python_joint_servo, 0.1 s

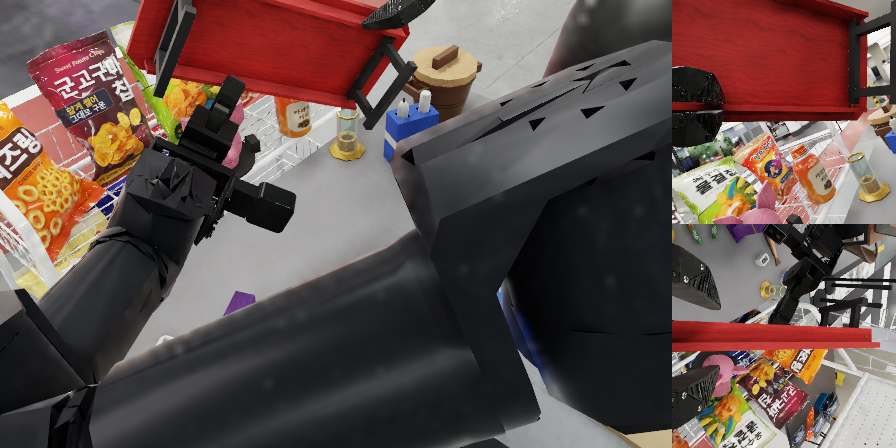R joints 18 -79 -28 -138 -64 41 21, 439 -187 359, 55 63 -54, 82 -53 22, 59. L joints -65 47 -92 -99 -51 6 17, 538 -45 278, 51 -86 -3, 40 26 -88, 6. Camera -13 426 726, 44 -55 -71, -78 -62 0
right.servo_j([0.307, -1.378, -0.493, -2.411, -1.114, 0.724, 0.369])
right.gripper.move(0.059)
left.servo_j([-1.128, 0.821, -1.604, -1.729, -0.893, 0.112, 0.294])
left.gripper.move(0.006)

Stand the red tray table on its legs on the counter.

right.servo_j([0.284, -1.519, -0.351, -2.362, -1.178, 0.577, 0.273])
right.gripper.move(0.060)
left.gripper.move(0.000)
